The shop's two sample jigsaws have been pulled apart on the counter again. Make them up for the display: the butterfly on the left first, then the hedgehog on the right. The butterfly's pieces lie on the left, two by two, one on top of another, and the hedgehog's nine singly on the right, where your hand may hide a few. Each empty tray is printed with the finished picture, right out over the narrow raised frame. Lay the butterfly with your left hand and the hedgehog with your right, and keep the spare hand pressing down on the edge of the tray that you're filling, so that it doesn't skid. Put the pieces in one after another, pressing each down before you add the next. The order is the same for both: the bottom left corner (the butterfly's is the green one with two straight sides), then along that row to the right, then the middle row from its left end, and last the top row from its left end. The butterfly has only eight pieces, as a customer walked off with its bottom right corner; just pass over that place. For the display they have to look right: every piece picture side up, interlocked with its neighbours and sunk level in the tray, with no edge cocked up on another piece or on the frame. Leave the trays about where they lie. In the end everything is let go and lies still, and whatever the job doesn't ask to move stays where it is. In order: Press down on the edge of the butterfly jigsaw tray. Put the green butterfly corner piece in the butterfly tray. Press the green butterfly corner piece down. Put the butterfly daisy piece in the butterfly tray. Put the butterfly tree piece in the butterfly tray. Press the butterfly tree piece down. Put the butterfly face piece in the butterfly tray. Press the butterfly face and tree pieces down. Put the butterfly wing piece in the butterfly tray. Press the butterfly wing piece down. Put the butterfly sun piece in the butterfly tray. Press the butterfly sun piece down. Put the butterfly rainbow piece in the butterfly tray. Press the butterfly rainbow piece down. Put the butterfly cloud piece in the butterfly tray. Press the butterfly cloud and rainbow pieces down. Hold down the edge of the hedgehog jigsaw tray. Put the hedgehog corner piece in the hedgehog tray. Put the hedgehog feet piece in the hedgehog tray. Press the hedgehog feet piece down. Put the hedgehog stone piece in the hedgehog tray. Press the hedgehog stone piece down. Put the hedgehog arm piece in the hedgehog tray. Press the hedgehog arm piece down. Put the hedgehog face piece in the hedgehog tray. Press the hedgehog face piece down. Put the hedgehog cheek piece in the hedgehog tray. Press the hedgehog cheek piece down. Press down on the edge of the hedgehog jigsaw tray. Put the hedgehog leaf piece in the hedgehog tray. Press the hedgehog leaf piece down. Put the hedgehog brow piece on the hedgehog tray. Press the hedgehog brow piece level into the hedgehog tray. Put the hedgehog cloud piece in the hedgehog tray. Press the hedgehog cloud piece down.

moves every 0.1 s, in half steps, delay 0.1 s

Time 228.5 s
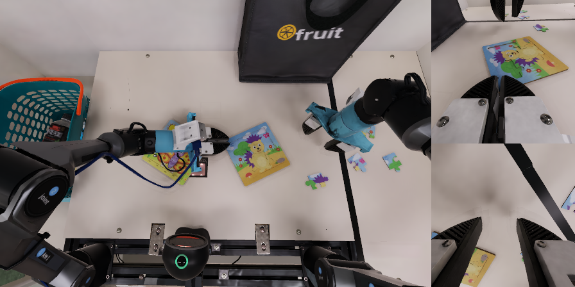C574 R574640291499600505571504430052 L507643290592539510510502401004

R641490531502610501500 L465582488491496530500
R630494530502602501500 L464582487489496529500
R621496526500596500500 L464582487489496529500
R604498523500582500500 L465582488491496530500
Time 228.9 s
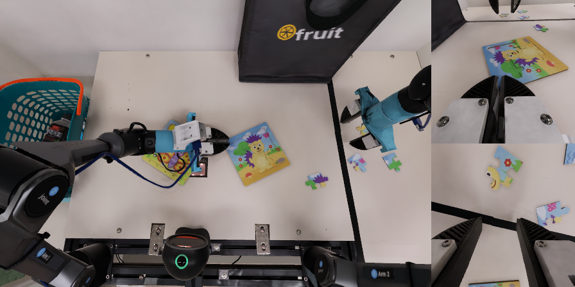C574 R597641296502600504517504402052 L507643290591539510510502401004

R590500518501572498500 L465582488491496530500
R563500513501550498500 L464582487489496529500
R544498509503536499500 L464582487489496529500
R525496506503520499500 L465582488491496530500
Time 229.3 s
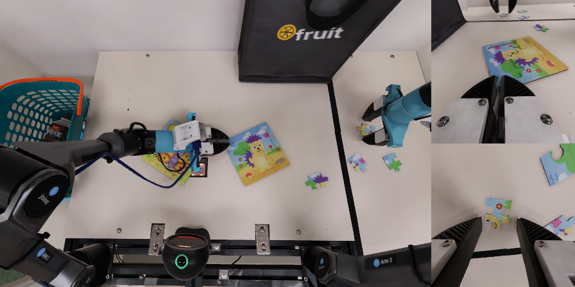C574 R609644299503600502482503402052 L507643290591539510510502401004

R516494505501512498500 L465582488491496530500
R509488508503506499500 L464582487489496529500
R506484509 L464582487489496529500
R507482507 L465582488489496529500
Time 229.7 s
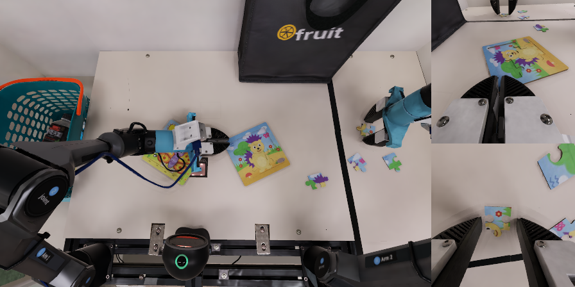C574 R612646299503600501474502403052 L507643290591539510510502401004

R506482506 L465582488489496529500
R505482508 L464582487491496530500
R503484507 L465582488491496530500
R501486503 L465582488489496529500
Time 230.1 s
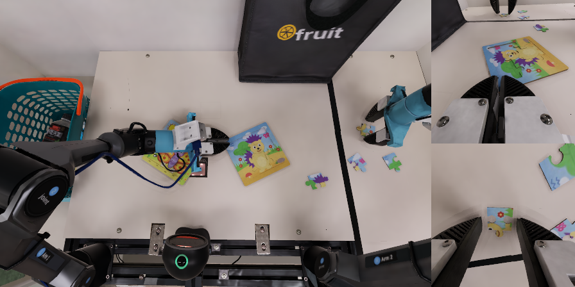C574 R613645300504600502474503403052 L507643290591539510510502401004

R500490500 L464582487489496529500
R500494500 L465582488491496530500
L464582487491496530500
L464582487489496529500
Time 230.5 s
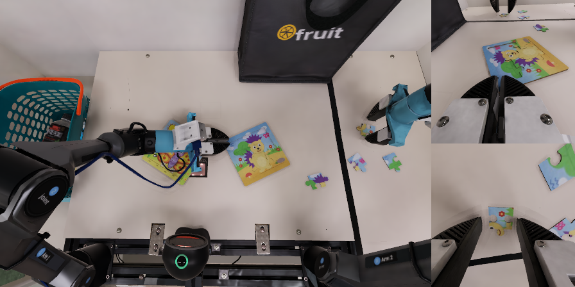C574 R613644300504600502474503404052 L507643290591539510510502401004

L464582487489496529500
L465582488491496530500
R501502498 L465582488489496529500
R502504497500502500500 L464582487489496529500
R502506497 L464582487491496530500
R502510497 L465582488489496529500
R502514497 L465582488489496529500
R501518498499500497500 L465582488491496530500
R499520497 L464582487489496529500
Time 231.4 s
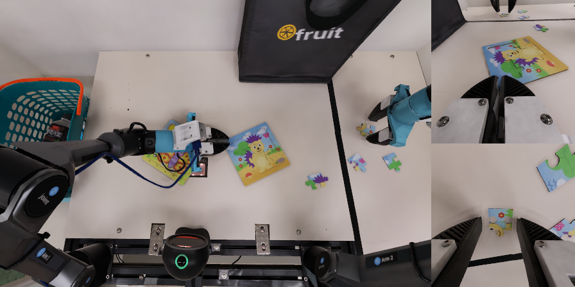C574 R613644300504600502473503404052 L507643290591539510510502401004

R498522499 L464582487489496529500
R500518500 L465582488491496530500
R500516500 L465582488489496529500
R500514500 L464582487489496529500
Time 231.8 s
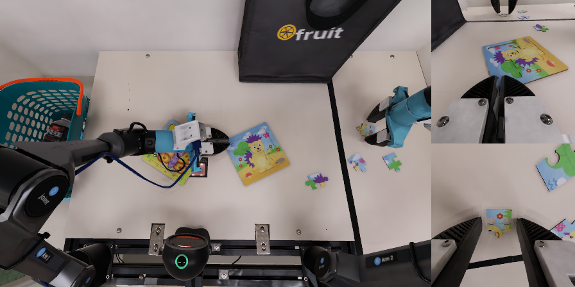C574 R613645299504600502471503404052 L507643290591539510510502401004

R500514500 L464582487489496529500
R500514500 L465582488491496530500
R500514500 L465582488491496530500
R500512500 L464582487489496529500
R498508499 L464582487489496529500
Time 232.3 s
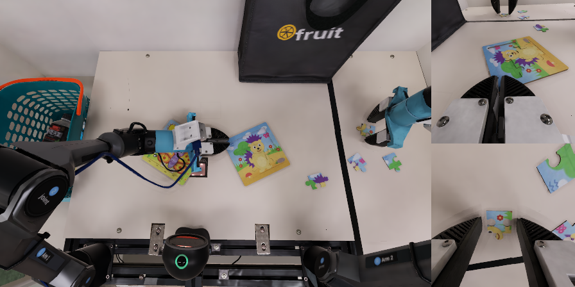C574 R614646299505600503472504404052 L507643290591539510510502401004

R498506499 L465582488491496530500
L465582488491496530500
L464582487489496529500
L464582487489496529500
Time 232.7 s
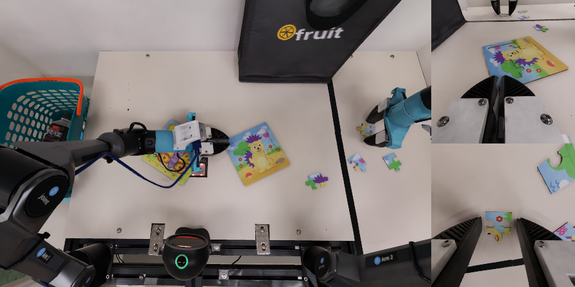C574 R614647299505600502472503404052 L507643290591539510510502401004

L465582488491496530500
R500500500500500500481 L465582488491496530500
R500500500500500500481 L464582487489496529500
R500500500500500500490 L464582487489496529500
L465582488491496530500
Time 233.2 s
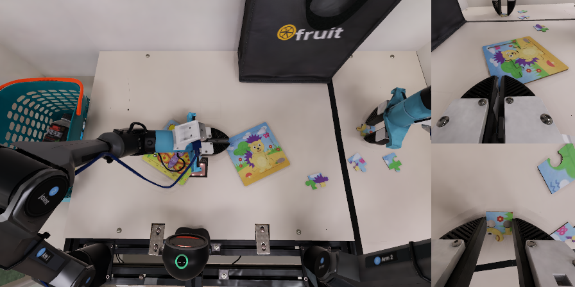C574 R614647299505600502472503404037 L507643290591539510510502401004

L465582488491496530500
L464582487489496529500
R500492500500500500506 L464582487489496529500
R500484500 L465582488489496529500
R485474498499498502500 L465582488491496530500
R473466497502494501500 L465582488491496530500
R441460492502484501500 L464582487489496529500
R417462486500478500500 L464582487489496529500
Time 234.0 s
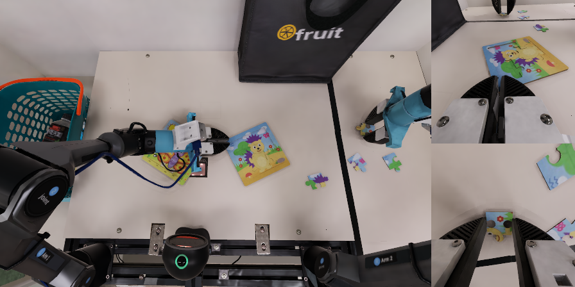C574 R611645299505600503474504403037 L507643290591539510510502401004

R386470478499468502500 L465582488491496530500
R367476476499462502500 L465582488489496529500
R352480476500458500500 L464582487489496529500
R344482478502456501500 L465582488491496530500
